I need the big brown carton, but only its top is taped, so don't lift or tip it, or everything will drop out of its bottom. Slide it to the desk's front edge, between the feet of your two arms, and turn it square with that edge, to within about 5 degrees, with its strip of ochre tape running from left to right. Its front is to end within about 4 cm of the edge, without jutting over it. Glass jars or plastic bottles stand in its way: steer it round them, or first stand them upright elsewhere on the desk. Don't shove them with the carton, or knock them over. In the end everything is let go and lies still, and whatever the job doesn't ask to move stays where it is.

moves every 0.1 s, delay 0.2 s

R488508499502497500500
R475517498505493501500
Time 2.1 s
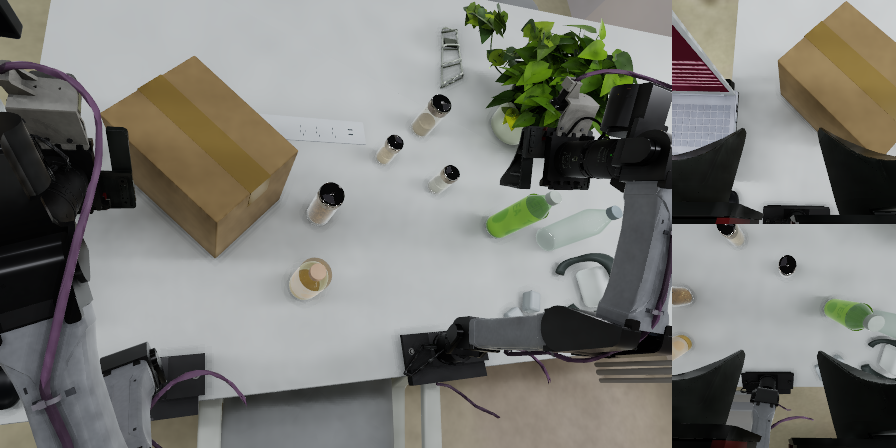C564 R631638335496588548599499510087 L454638317489555583599502512087

R472517496505492501500
R470515492506492501500
R468516494507492502500
R471516494506493502500
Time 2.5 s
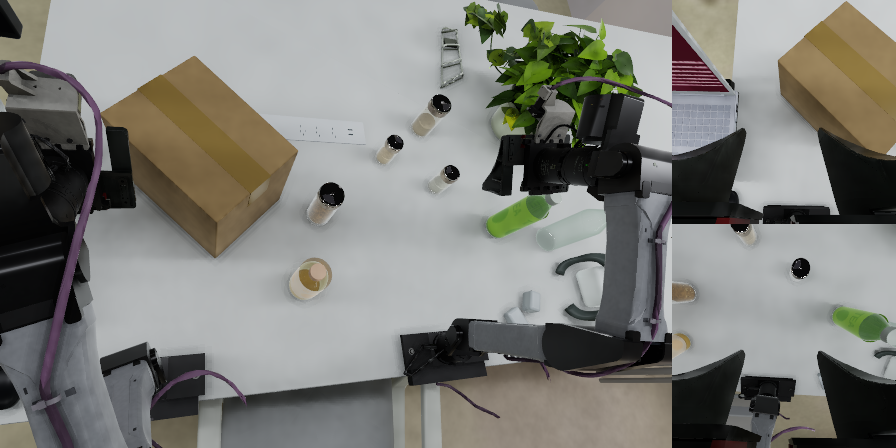C564 R624645335492586550598499518087 L454638317489555583599502512087

R471517494506494502500
R469518495507493502500
R472516494505494501500
R472517494505494502500
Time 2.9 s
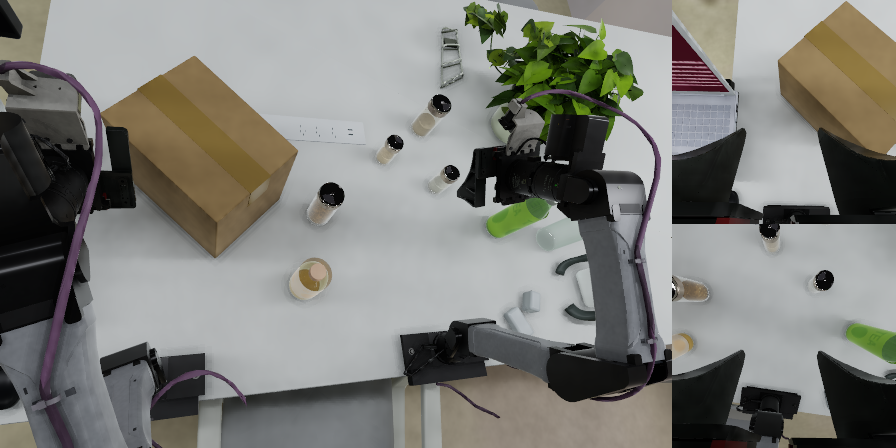C564 R613651334484582555596499529087 L454638317489555583599502512087

R470519496506494502500
R474517495505494502500
R473518494505494502500
R471518496506493503500
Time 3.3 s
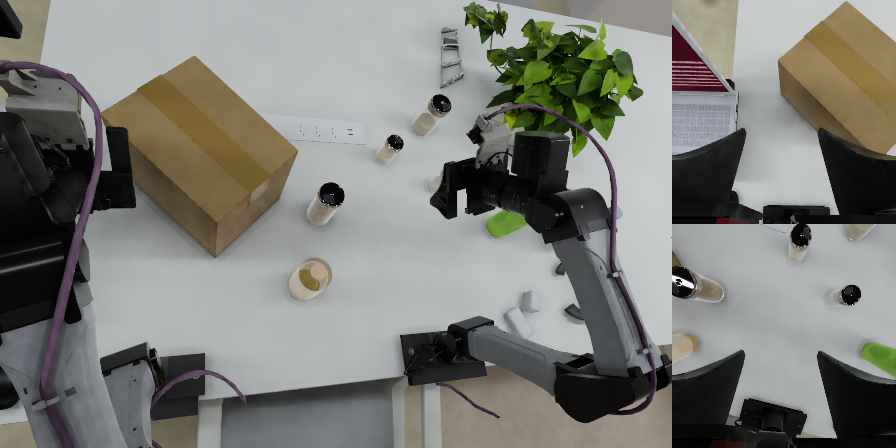C564 R602658332477578557592499538087 L454638317489555583599502512087

R473517495505494503500
R473518495505494503500
R471518495506493503500
R474516495505494503500
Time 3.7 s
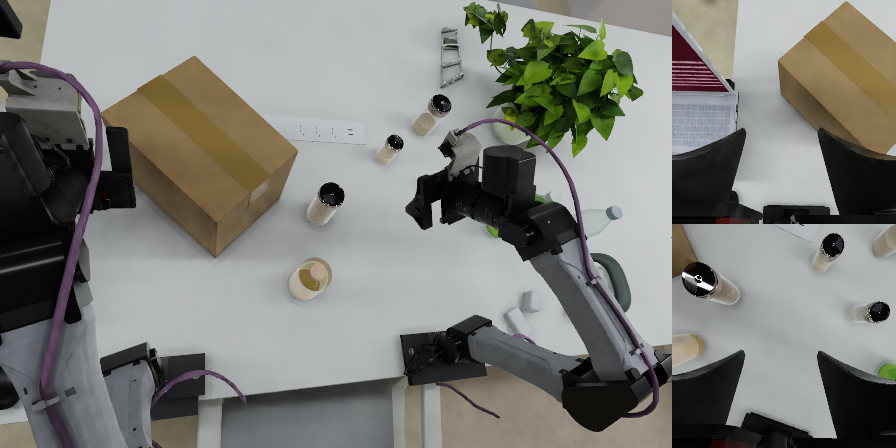C564 R592665331468574559588500547087 L454638317489555583599502512087

R474518495505494503500
R471519496506493504500
R474517495504494503500
R473519495503493503500
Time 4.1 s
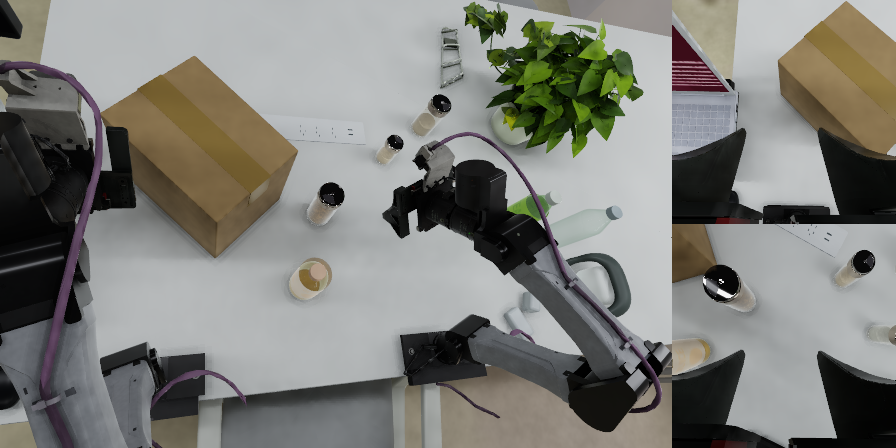C564 R582672330460569560583500556087 L454638317489555583599502512087

R473519497504493503500
R474522495503493502500
R484516495501496501500
R487512497501497501500
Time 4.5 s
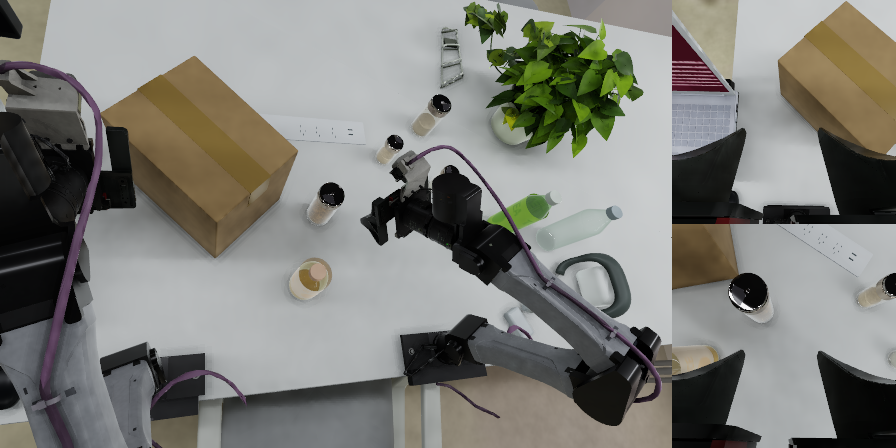C564 R572678329451563560577500564087 L454638317489555583599502512087

R487510499502498502500
R487511498501497502500
R490512497
R491509498500498501500
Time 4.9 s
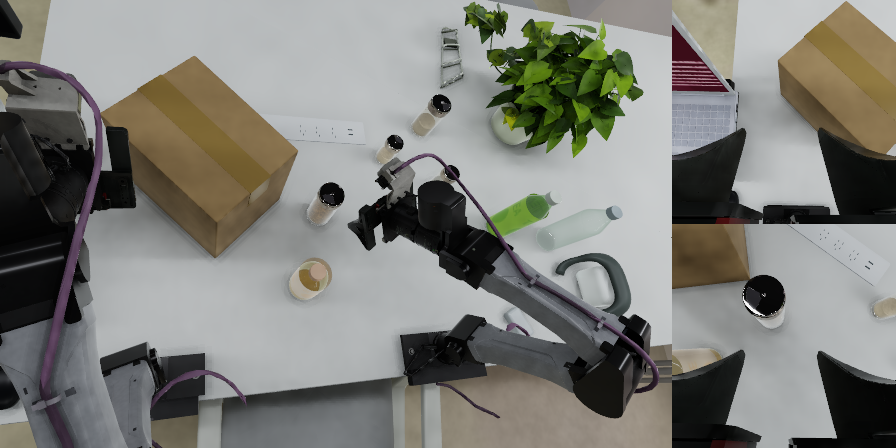C564 R567682328446561559574500567087 L454638317489555583599502512087

R490507498501498501500
R491506498501498501500
R492507498501498501500
R492507498501498501500
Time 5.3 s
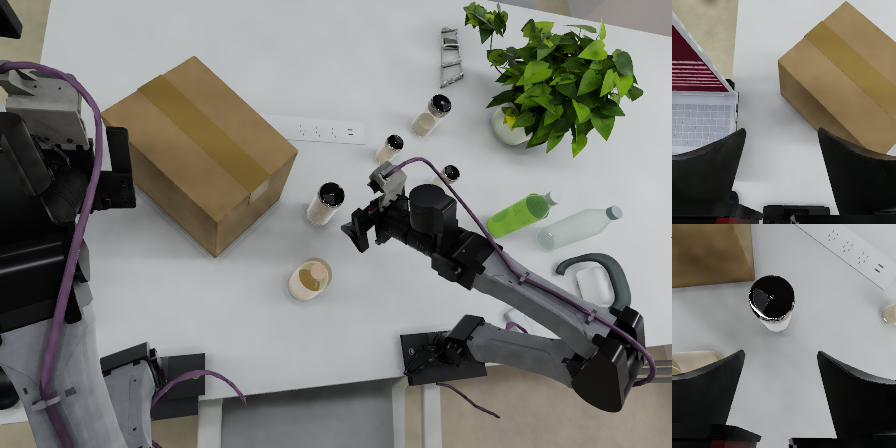C564 R564684328444560558572500569087 L454638317489555583599502512087

R494506498
R497504498
R498502499
R498501499
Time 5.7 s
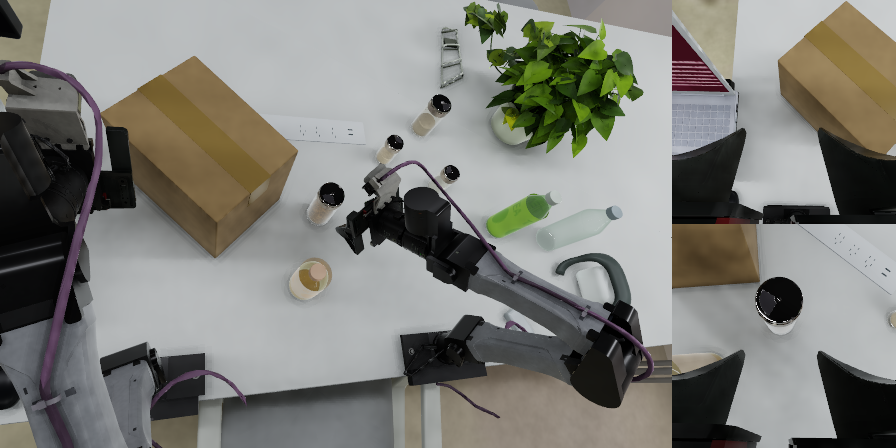C564 R562686327443559557571500570087 L454638317489555583599502512087

R498501499
R498501499
R499501499
hold
hold
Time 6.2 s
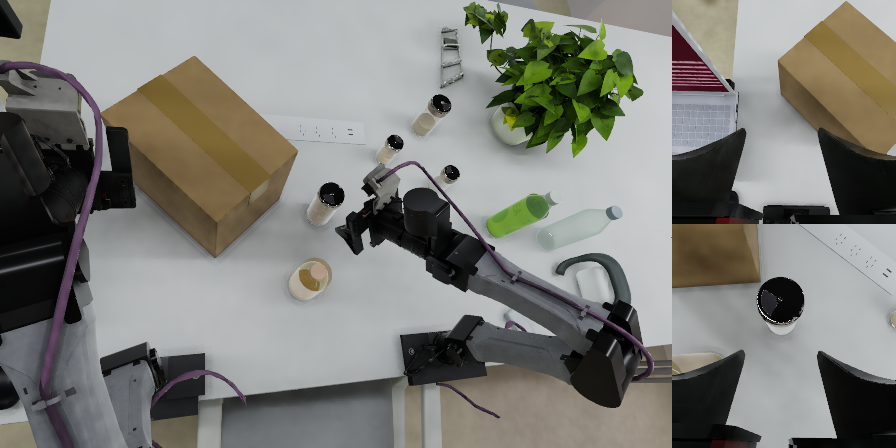C564 R562686327442558557571500571087 L454638317489555583599502512087

hold
R492508509
R484516517
R482521520
R482514520
R482503520
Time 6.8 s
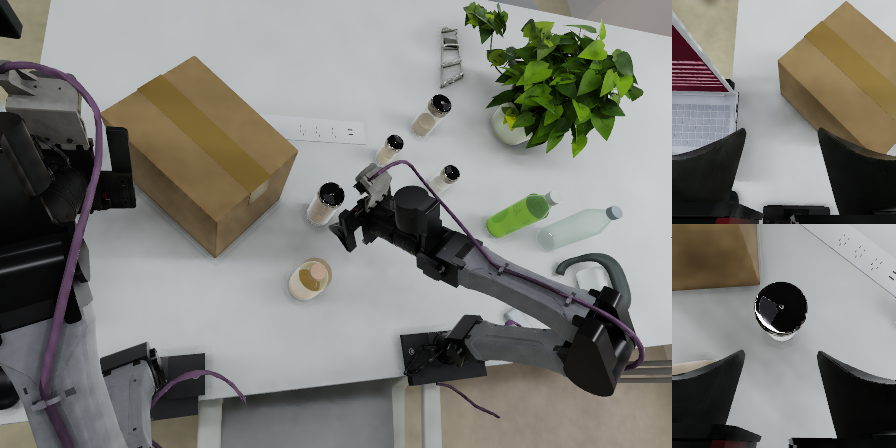C564 R559691330443559557571500571087 L454638317489555583599502512087

R484492517503500503500
R486491516503500503500
R486491516503500503500
R486493516502500503500
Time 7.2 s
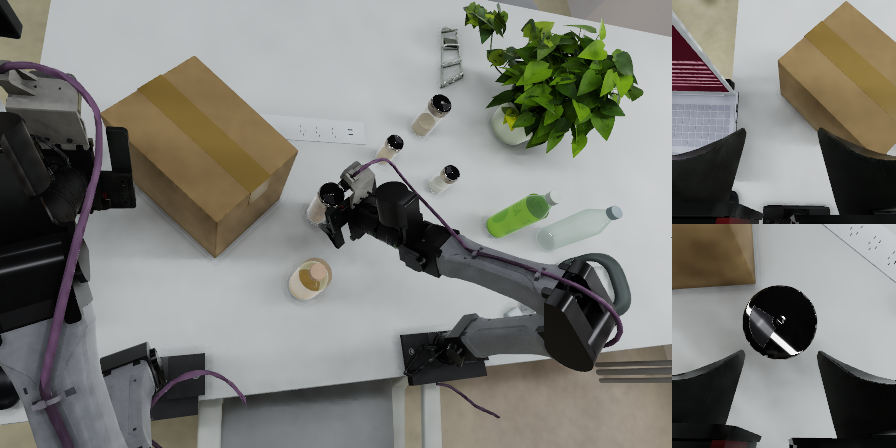C564 R555698333444561556570500571087 L454638317489555583599502512087

R487493514502500502500
R488491514502500503500
R488490514503500503500
R488490514503500503500
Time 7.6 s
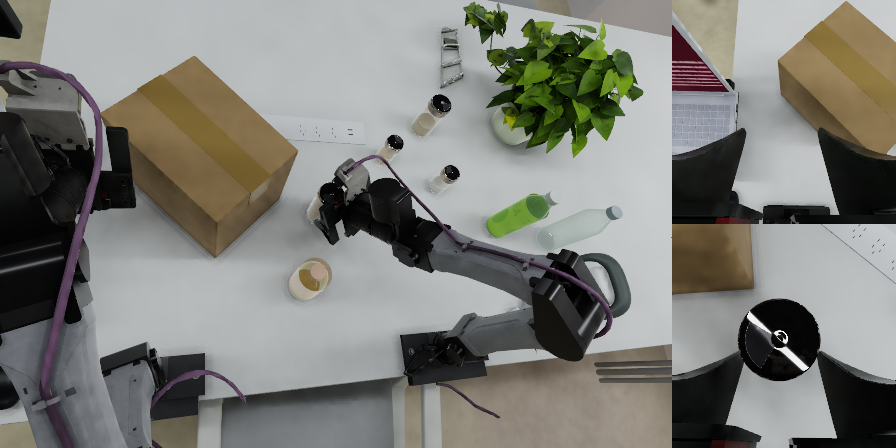C564 R553700335444562555570500571087 L454638317489555583599502512087

R488491513502500503500
R490490512502500503500
R491488510502500503500
R492487509503500503500
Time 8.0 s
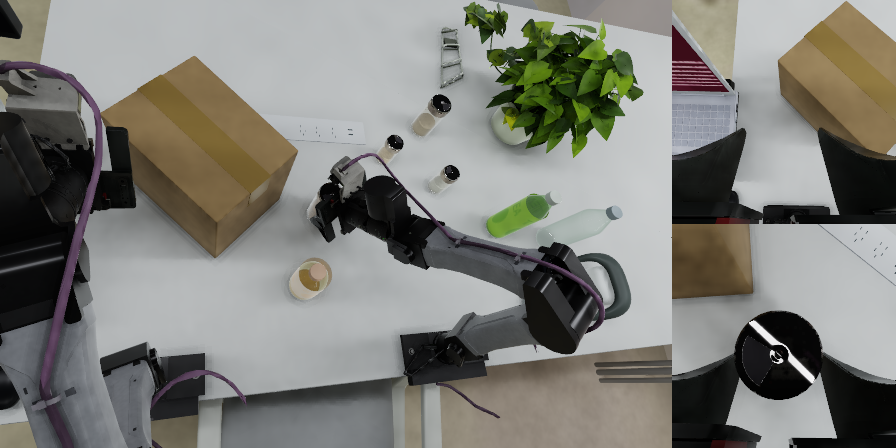C564 R552701337444561555571500571087 L454638317489555583599502512087

R492487509503500503500
R493487509502500503500
R494488508
R495490507
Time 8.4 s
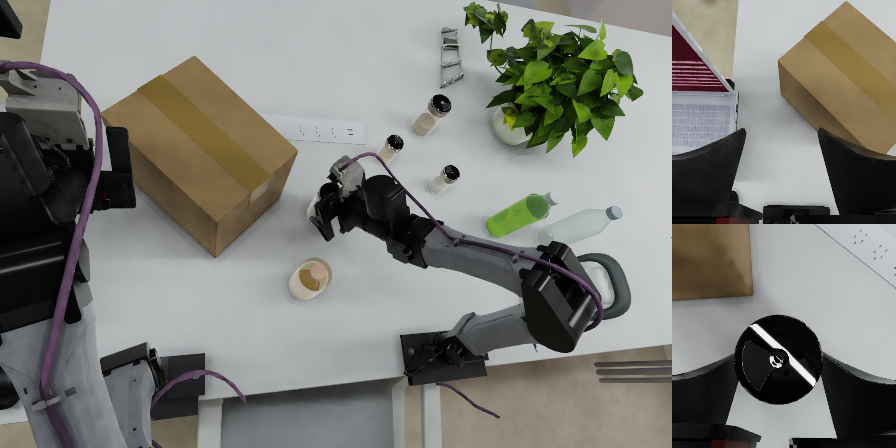C564 R551701338443561556571500571087 L454638317489555583599502512087

R498495503
hold
hold
hold
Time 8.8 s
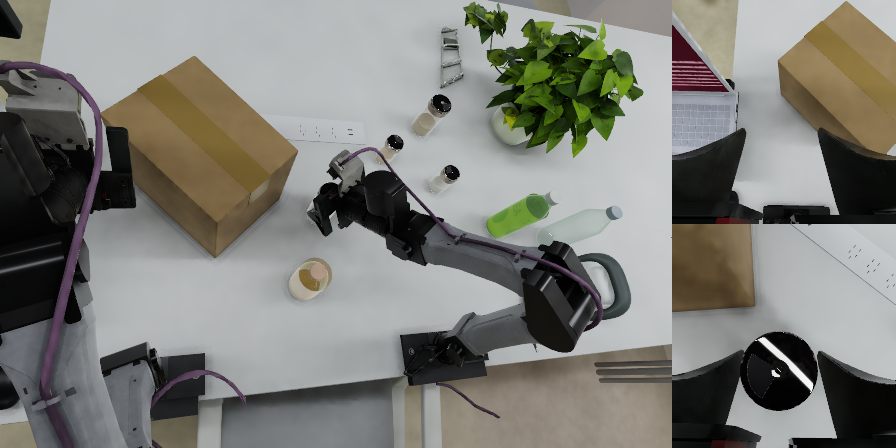C564 R549698339442558557571501571087 L454638317489555583599502512087

R499500500500500500460
R499500500500500500460
R500500500500500500473
R500500500500500500488
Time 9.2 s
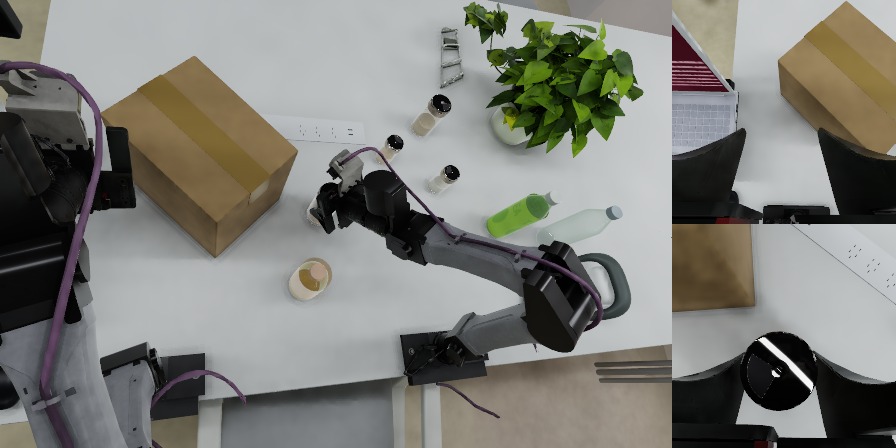C564 R549698339442559557571501571063 L454638317489555583599502512087

R500500500500500500488
R500501500500500500488
R502485500
R504470500
R512464502501501501490
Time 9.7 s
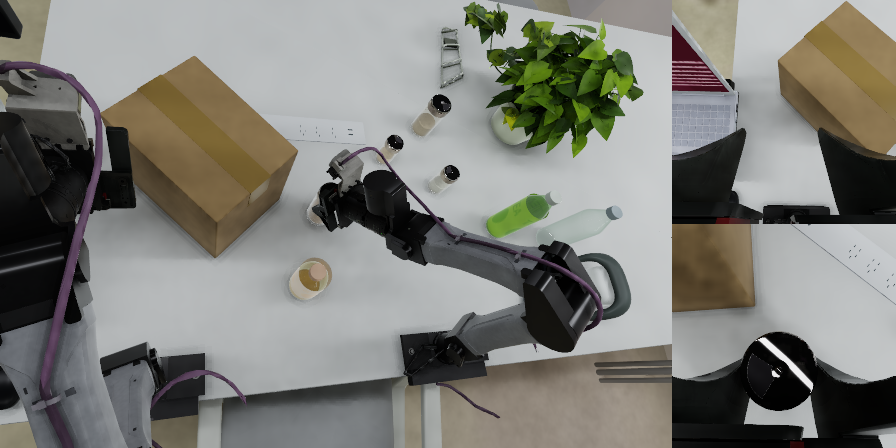C564 R549698339443559557571501571056 L454638317489555583599502512087

R518459507504503504490
R527461514507505505490
R534466516508505505490
R530475512507503504490
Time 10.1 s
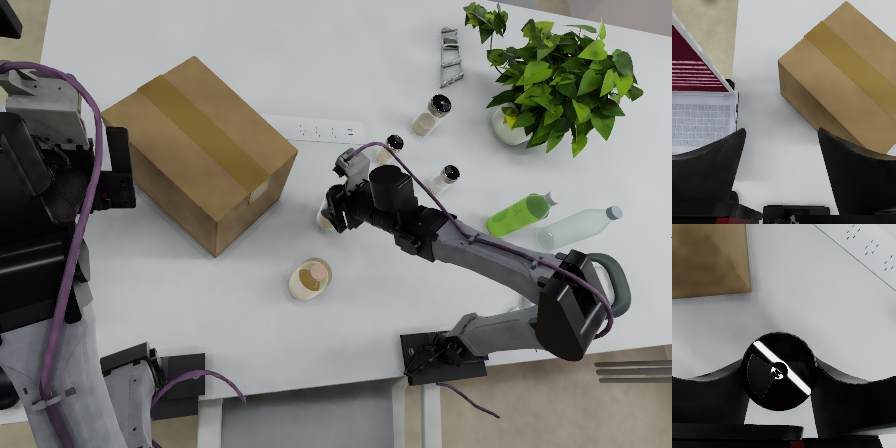C564 R555695338447565554572502569056 L454638317489555583599502512087

R535488505505502502490
R539497501503502501490
R540499500502502500490
R541496502503503500490
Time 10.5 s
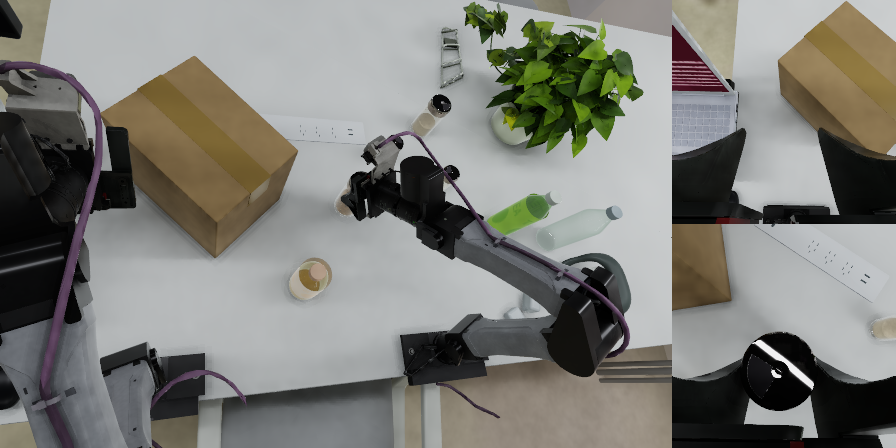C564 R565689343448561560577502564056 L454638317489555583599502512087

R541495502504502501490
R537496502504501501490
R531501501504500500490
R524504499503499500490
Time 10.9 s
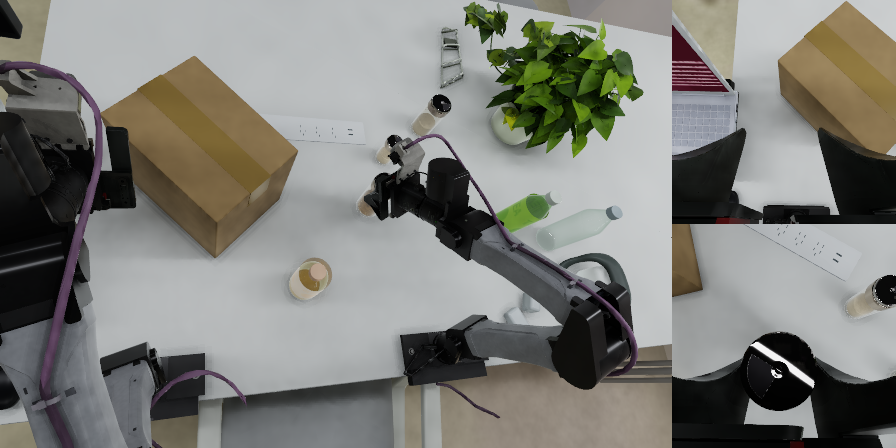C564 R579690345453561564581502558056 L454638317489555583599502512087

R521505498503499501490
R513500499504499501490
R507501499505498501490
R503503498505497501490
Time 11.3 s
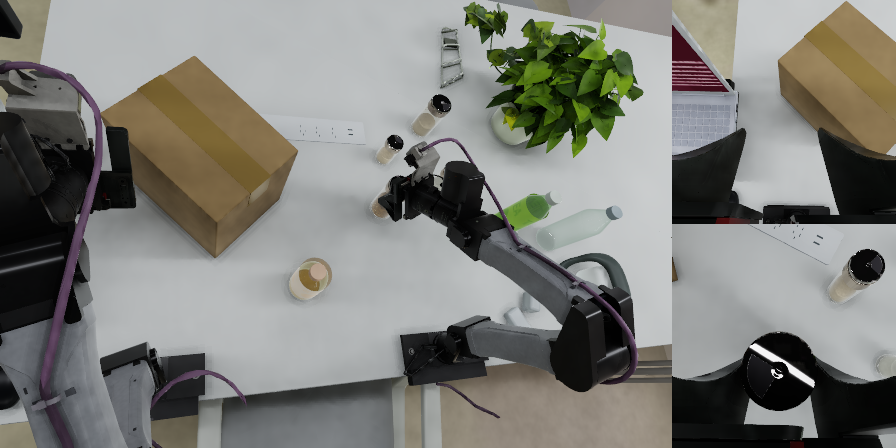C564 R588693346455562564583503555056 L454638317489555583599502512087

R504506498504498500490
R504508497
R504509497
R505511497
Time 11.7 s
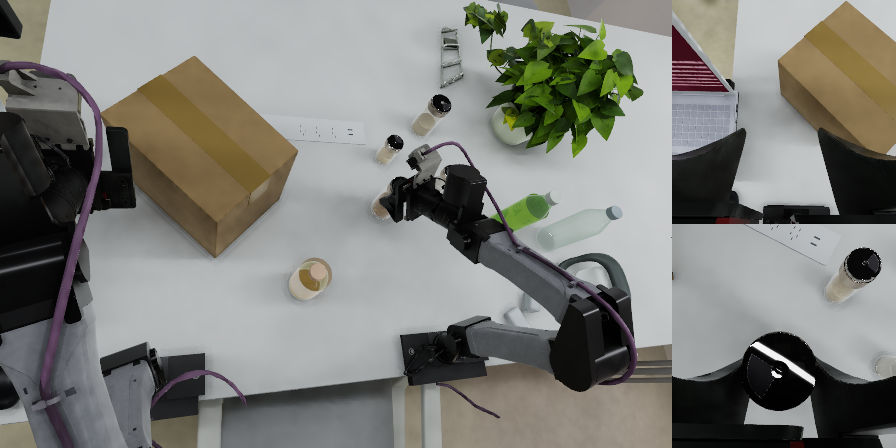C564 R589694346454560566583502556056 L454638317489555583599502512087

R505511497
R504509498
R503506498
R503503498
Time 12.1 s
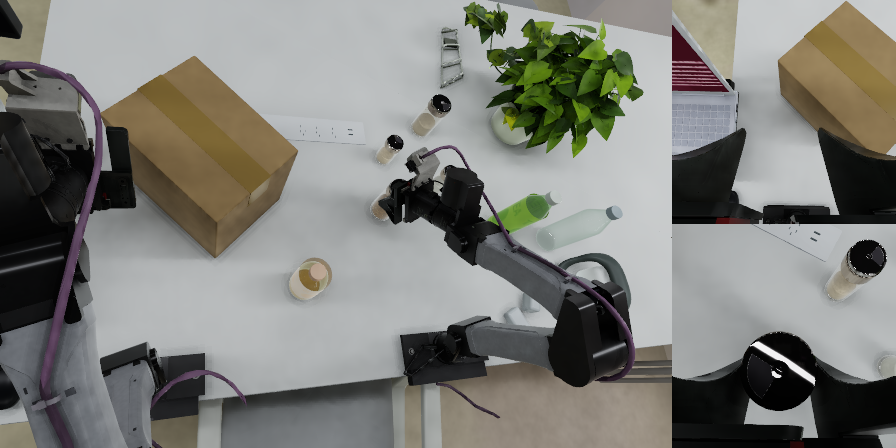C564 R589697346454560566583502556056 L454638317489555583599502512087

R503502497
R503501497
R503501497
R503501497
R502501497
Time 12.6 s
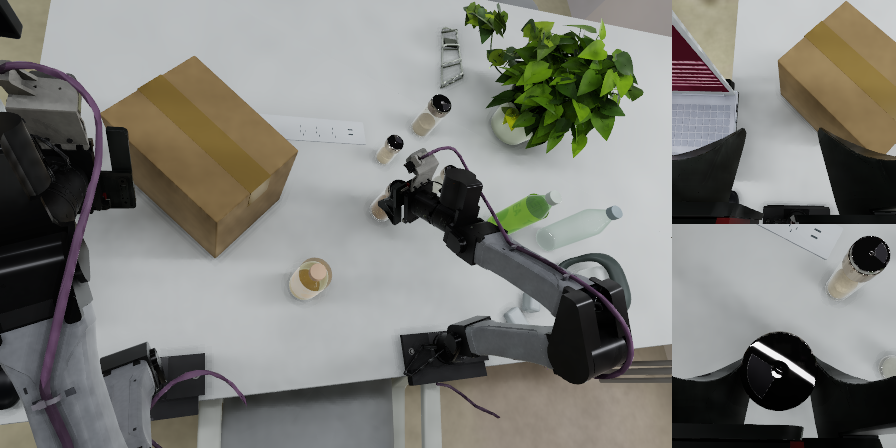C564 R589698347454560566583502556056 L454638317489555583599502512087

R502501497
R502501497
R502501498
hold
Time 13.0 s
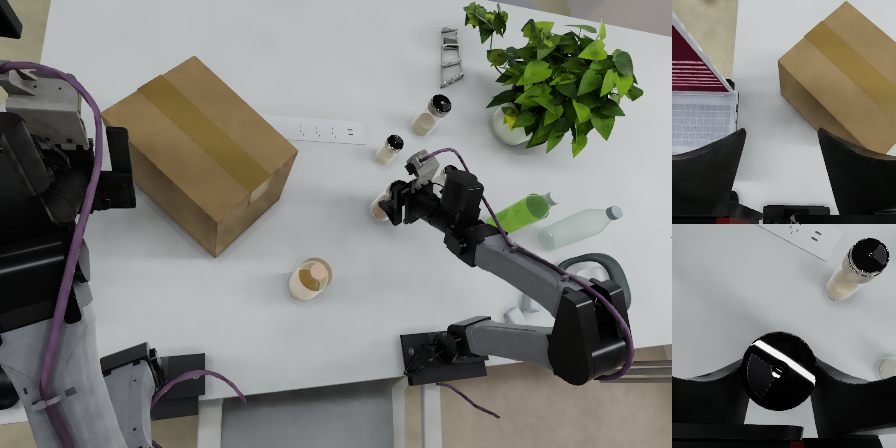C564 R590698346453559566582501557056 L454638317489555583599502512087

hold
hold
R500501500499500500532
R501500500500500500532
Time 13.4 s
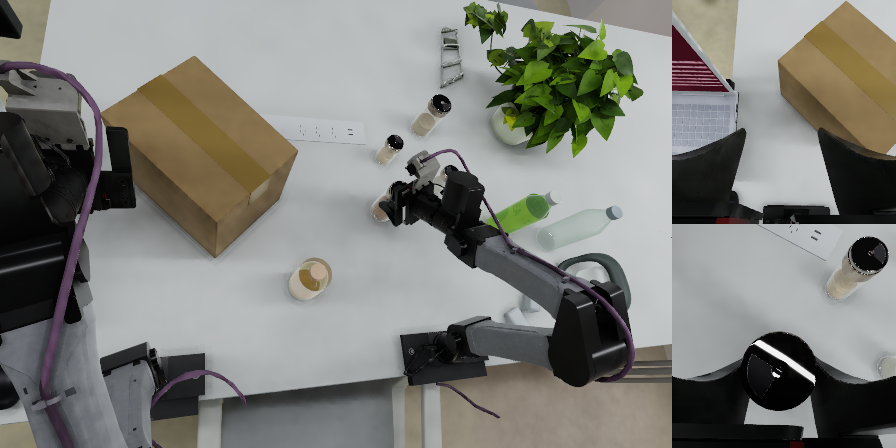C564 R590698346453558566582501557056 L454638317489555583599502512087

R501499499500500500522
R501499498
R508489485
R516480473
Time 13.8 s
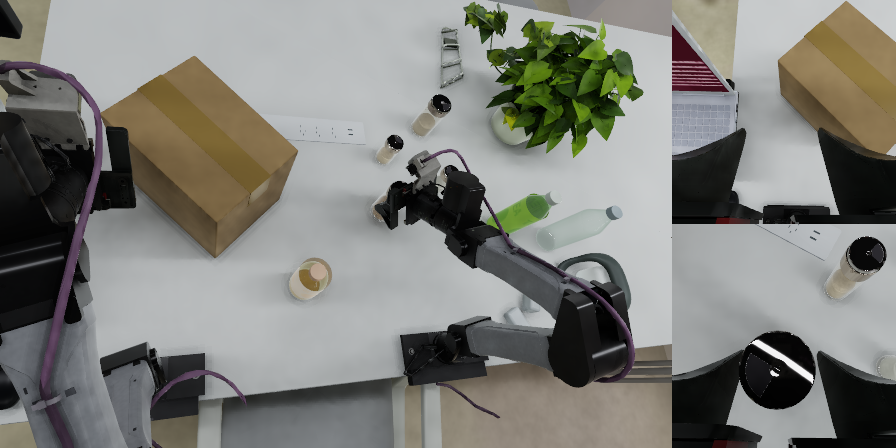C564 R590697346453558567582500557086 L454638317489555583599502512087

R513474468501498501500
R505473470502496501500
R491484467500492501500
R482491466500490500500
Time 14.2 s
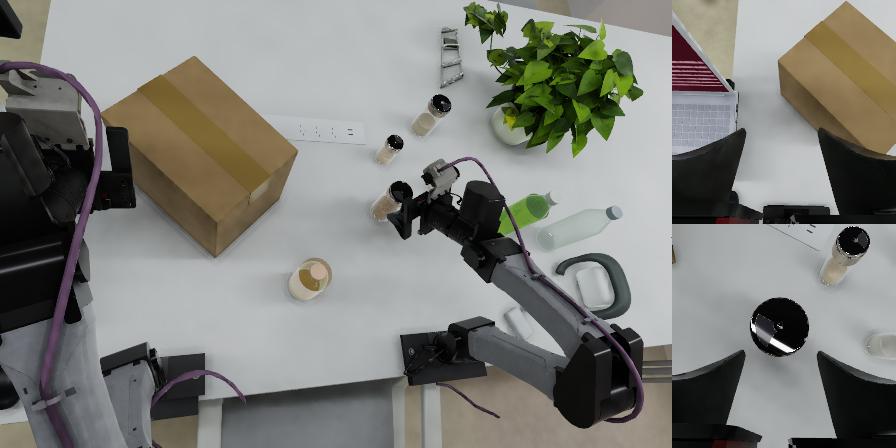C564 R595691337454558567582501557086 L454638317489555583599502512087

R473496466499487500500
R468499466499486500500
R471501470498488500500
R472501469498490499500
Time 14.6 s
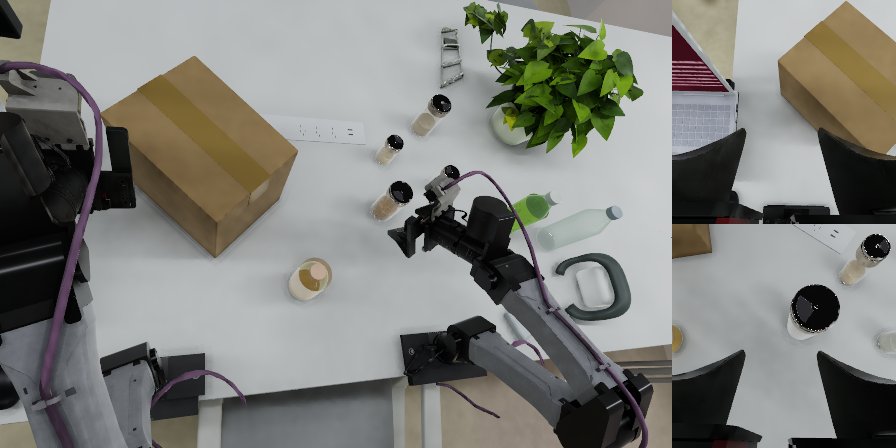C564 R590686326446557562576500566086 L454638317489555583599502512087

R472502469497490499500
R475502471498492499500
R476502472497493499500
R475502470497493499500
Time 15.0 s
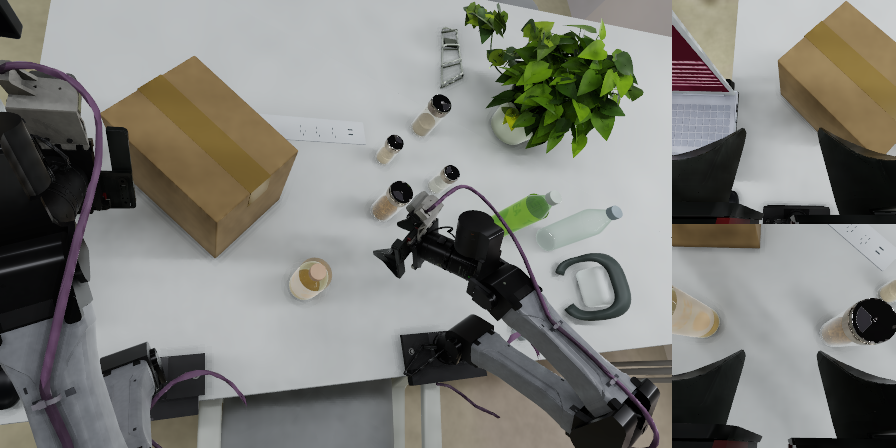C564 R580685315436556552563500578086 L454638317489555583599502512087

R476502473497493499500
R476501473498493498500
R476500473498494498500
R476499475499494499500
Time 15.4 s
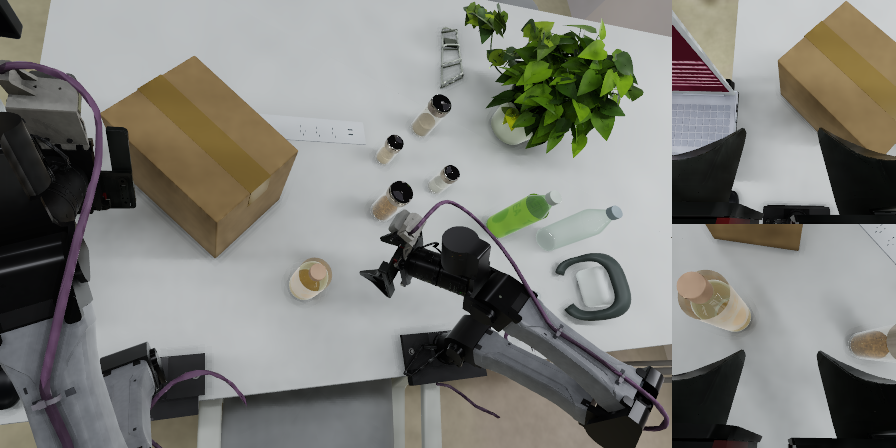C564 R571684305429557542551501586086 L454638317489555583599502512087

R484497486
R486496491499499499500
R486494492500499500500
R484492491500498501500
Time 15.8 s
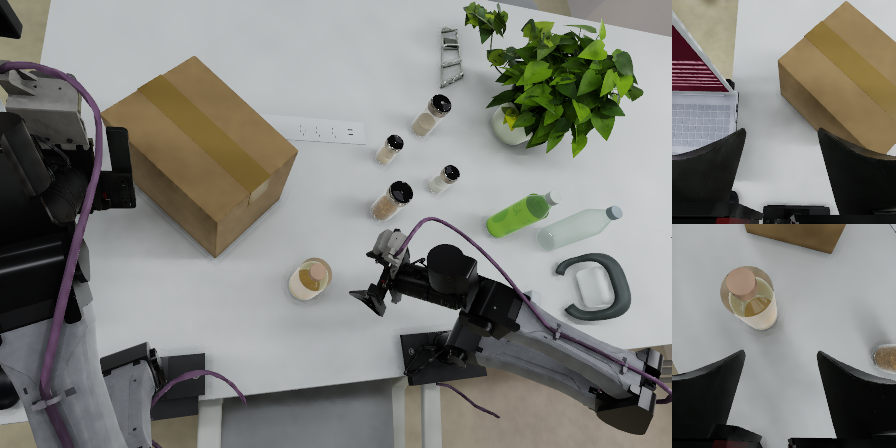C564 R565685296426558534542501591086 L454638317489555583599502512087

R484488493501499502500
R485487495501499502500
R485487496
R486486497501500503500
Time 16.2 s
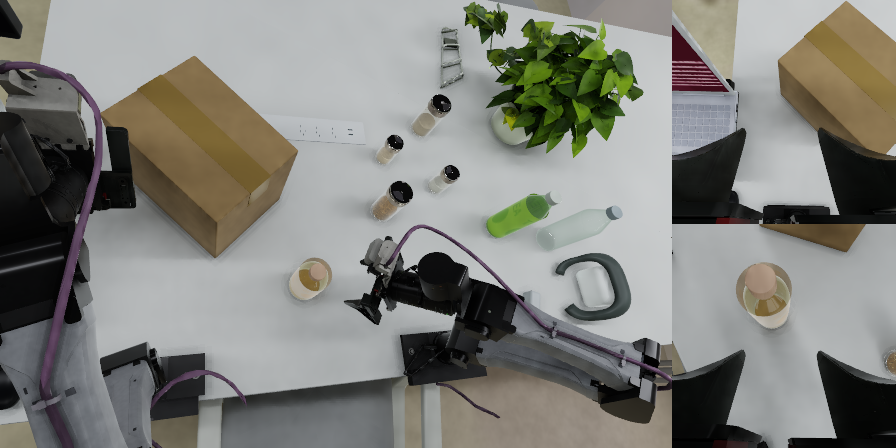C564 R562687292426560530538501592086 L454638317489555583599502512087

R486486498
R486486498501500502500
R487486498
R489487500501501503500
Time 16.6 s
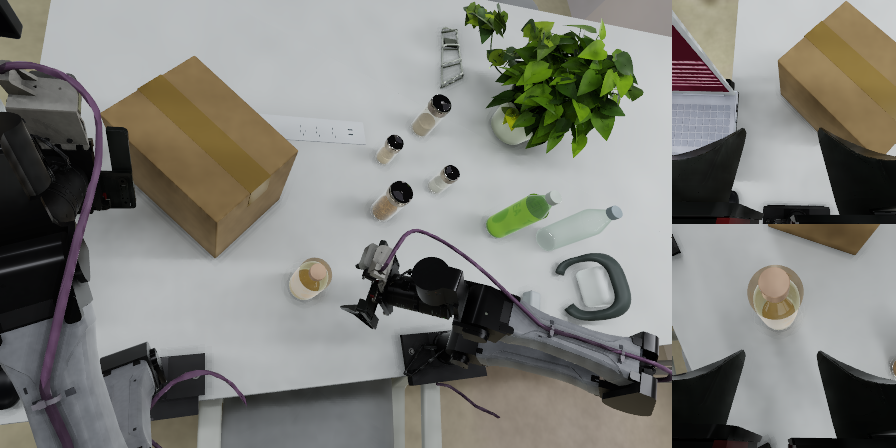C564 R560687289425560528536501593086 L454638317489555583599502512087

R492488502501501503500
R492488503501502503500
R493489502
R493489502
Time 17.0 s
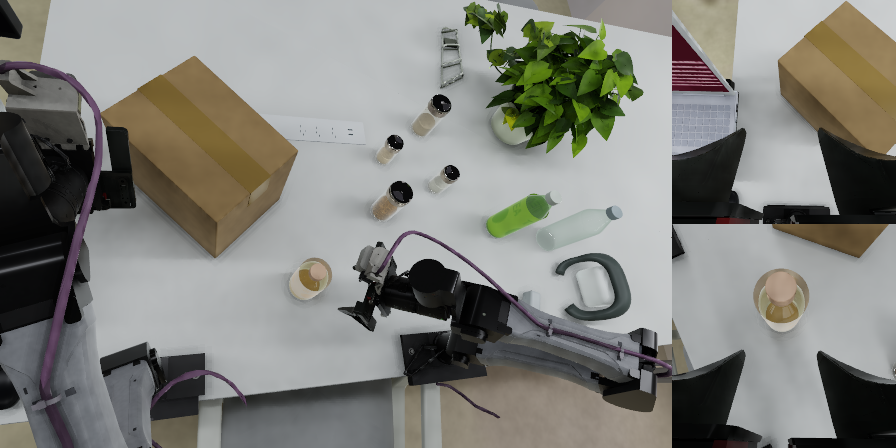C564 R559686289425560527535501594086 L454638317489555583599502512087

R494490502
R496493502
R498497501
hold
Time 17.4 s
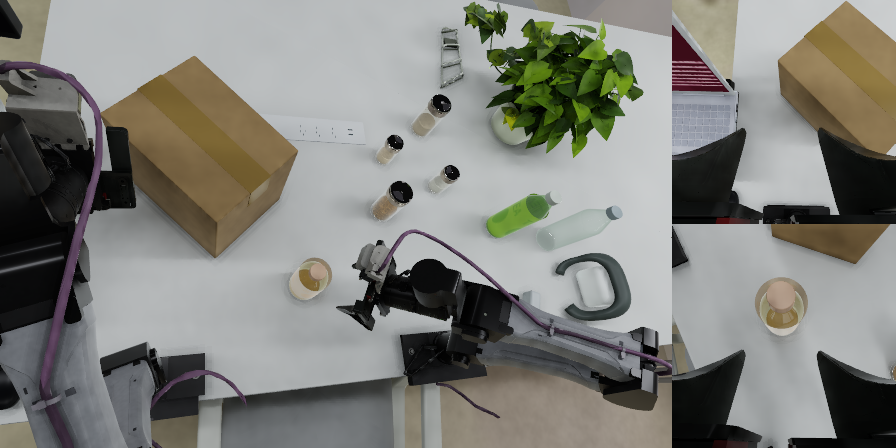C564 R557684289424559529536501593086 L454638317489555583599502512087

hold
hold
R488508505
R478516509
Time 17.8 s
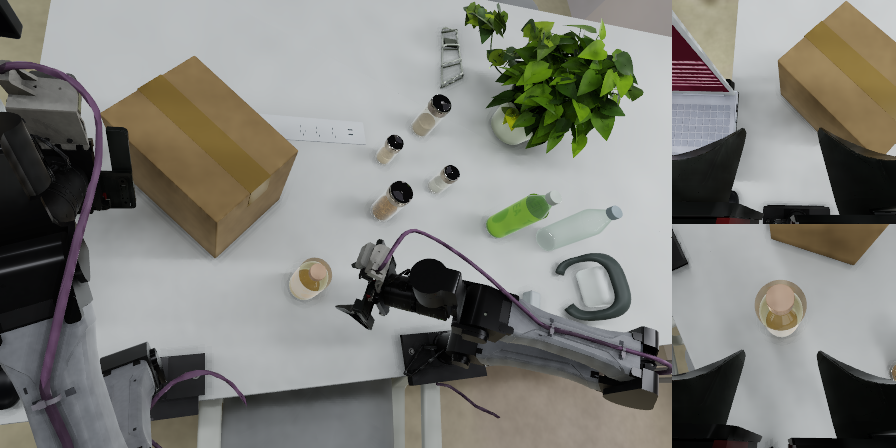C564 R557684289424558529537501593086 L454638317489555583599502512087

R477523509
R488522504499499496500
R490515503
R490512504
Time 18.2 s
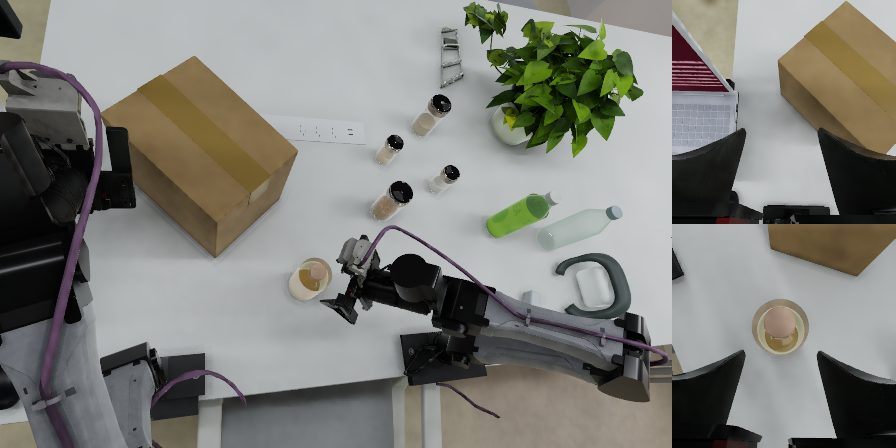C564 R550688292424557529537501593086 L454638317489555583599502512087

R490514504
R491512504
R493509503
R494507503
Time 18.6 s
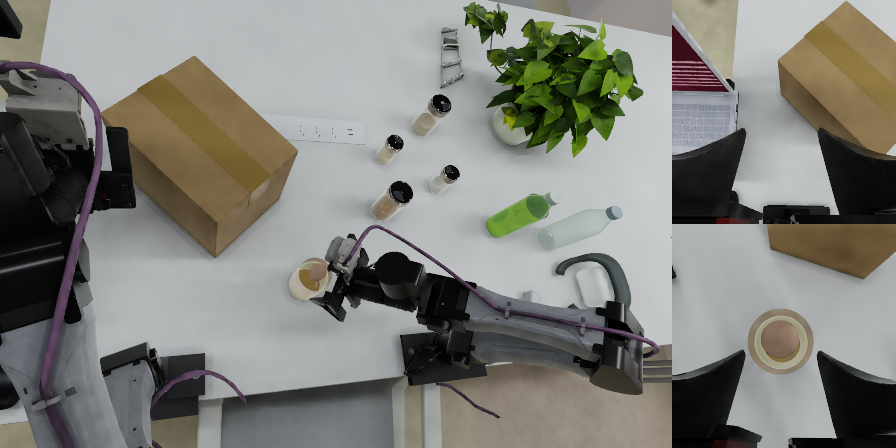C564 R545691294424558529536501593086 L454638317489555583599502512087

R495507503
R494507502
R495507502
R496506502
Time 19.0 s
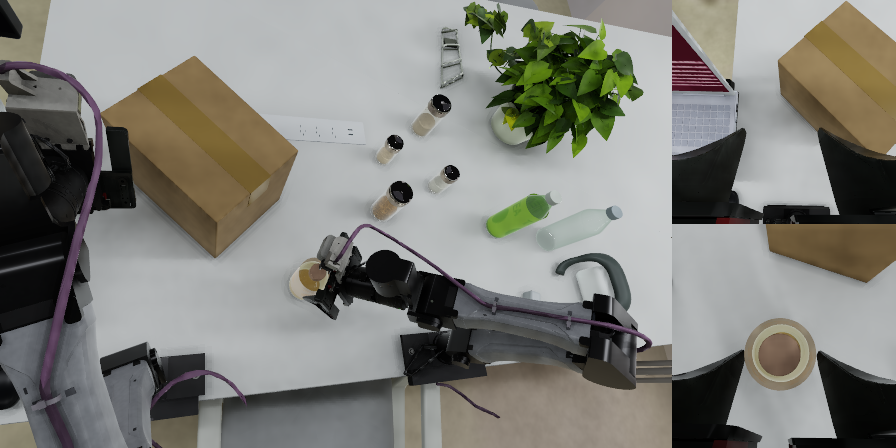C564 R543693295424558529536501593086 L454638317489555583599502512087

R498504501
R500502500
hold
hold
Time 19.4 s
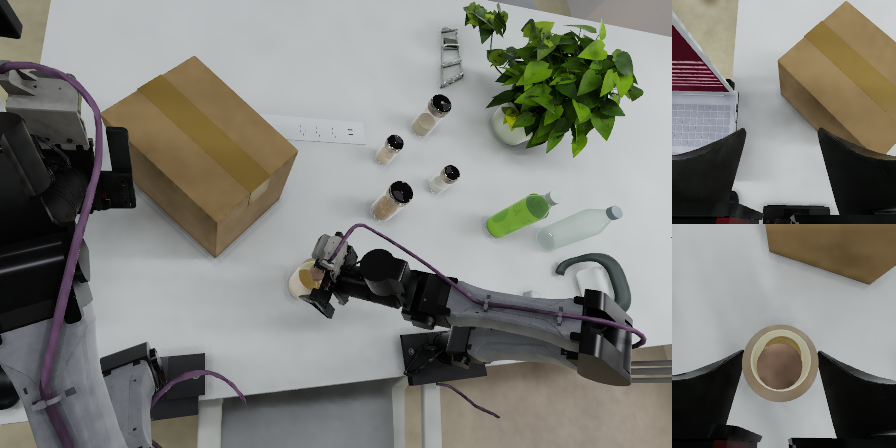C564 R541695295424558529536501593086 L454638317489555583599502512087

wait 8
R500501500500500499467
R501501500500500499467
R500501500500500499482
R500501500500500500489
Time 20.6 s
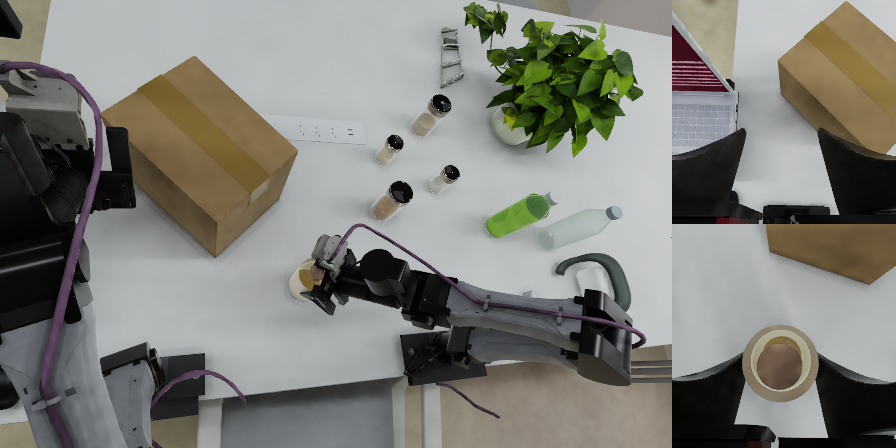C564 R541695295424558529536501593069 L454638317489555583599502512087

R500501500500500500489
R501501500500500500489
R502486501
R504471502500501500490
R511464507500504501490
R514459513502507505490
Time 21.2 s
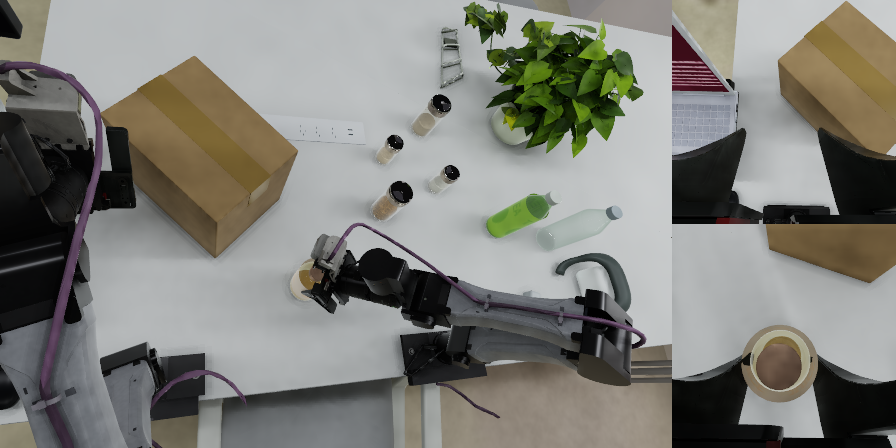C564 R542695295426561528536501593065 L454638317489555583599502512087

R522467520503510506490
R531478525502514506490
R528487521502512504490
R533497518500512502490
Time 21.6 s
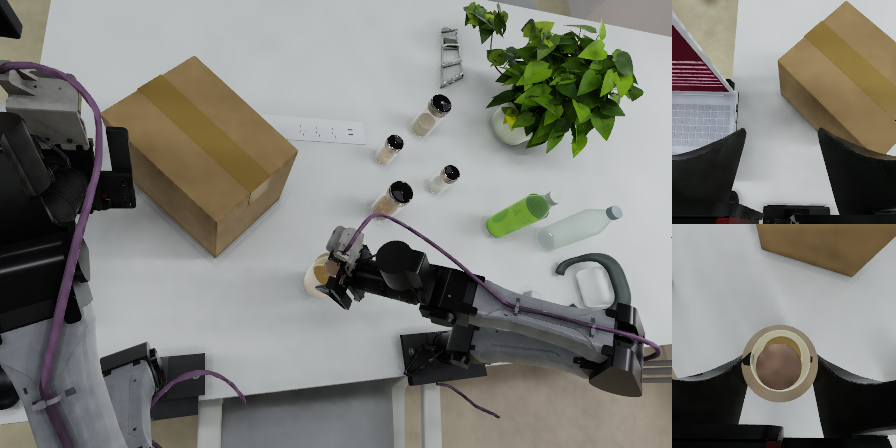C564 R548686297428561532541500591065 L454638317489555583599502512087

R539507517499513500490
R541509518499514500490
R541507517499514501490
R542506518499514501490
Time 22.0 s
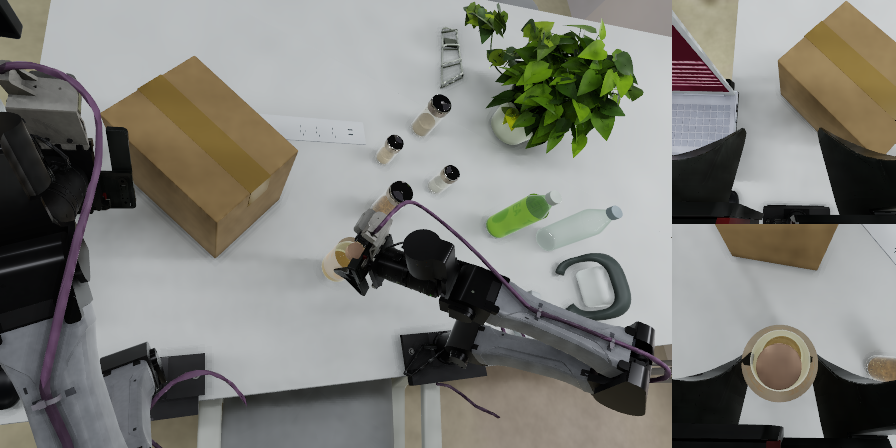C564 R558682304431558543553500585065 L454638317489555583599502512087

R540507516499512500490
R539507515499511500490
R539508514499511500490
R537509513499510501490
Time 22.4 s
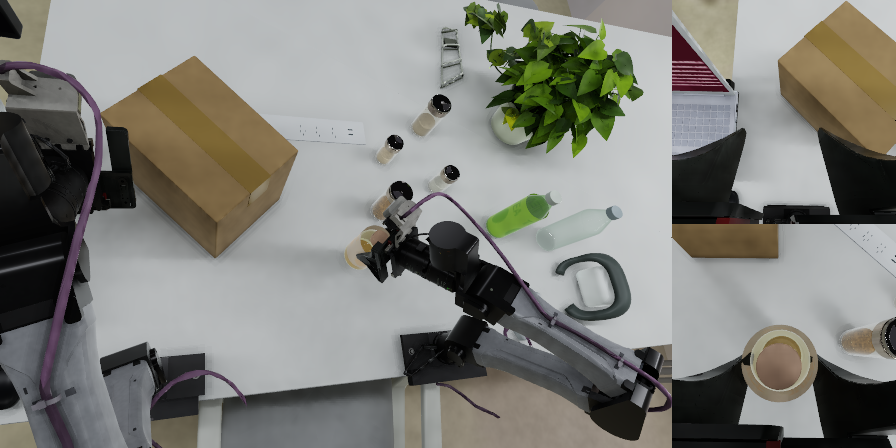C564 R571682312440558555567499574065 L454638317489555583599502512087

R537509512498509501490
R537509512498509501490
R534509511498508501490
R534509511499508501490
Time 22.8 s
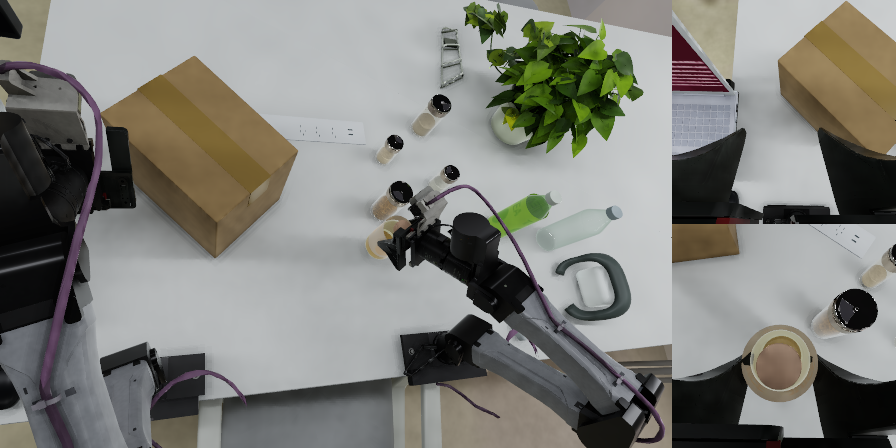C564 R584683319449558563578499563065 L454638317489555583599502512087

R536510511498509501490
R533509510498508501490
R533509510499508501490
R534510511499508502490
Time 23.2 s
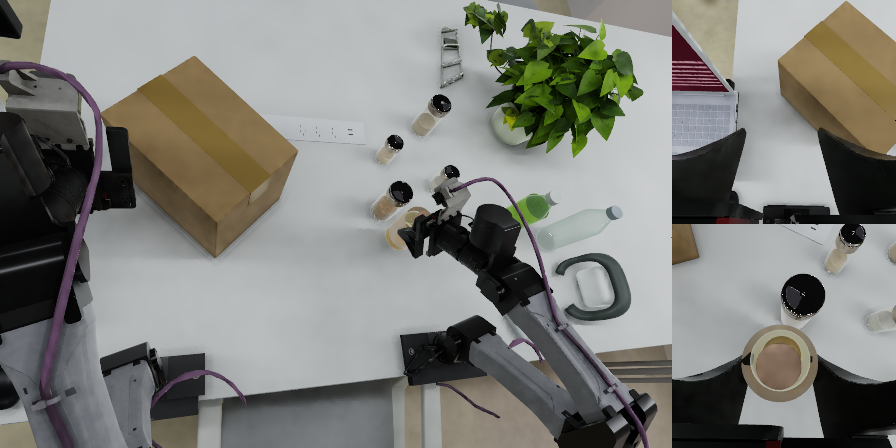C564 R596683326459558570586499551065 L454638317489555583599502512087

R529509510499507502490
R524513509499506502490
R519515507499504502490
R517515505500504502490
